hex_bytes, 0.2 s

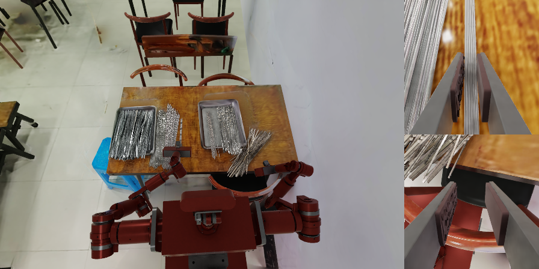R 323 1217 453, -30 92 24, 94 24 25, 25. L -145 1271 656, 1 72 69, 100 0 -2, 11. Camera 1287, 0 87 50, 100 0 0

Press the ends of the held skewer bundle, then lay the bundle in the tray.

8816F07AD89784D665E6B8AE89D7987BF7F4772FFF
